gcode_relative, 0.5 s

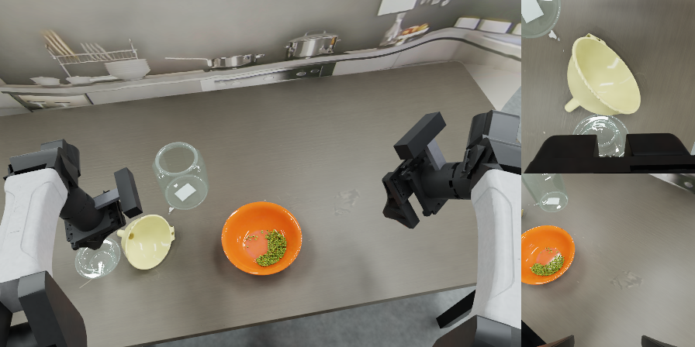R 318 -314 213, 55 38 -74, 58 -82 1, 74. L 380 274 110, 3 -19 -98, -98 -21 1, 2. Camera -1 2 824, 57 -10 -82, -17 -99 0

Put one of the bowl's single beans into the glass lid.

T2 G91 G1 X2.0 Y8.9 Z-19.9 A-0.2 B-0.3 C0.7 S0.0
